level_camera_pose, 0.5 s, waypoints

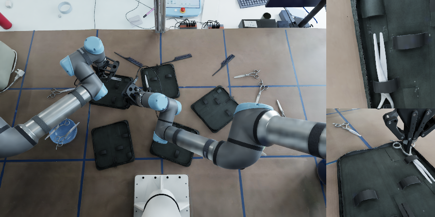R -205 1024 384, -64 69 34, 48 1 87, 0. L -340 1019 513, -16 99 4, -31 -2 -95, 0. Camera 1041, 1 96 29, 100 -1 0
R449756346436569534548501587000 L415755378484599504469498405000

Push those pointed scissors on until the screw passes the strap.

R449757346437570534549501587000 L413752379490599503467499405042
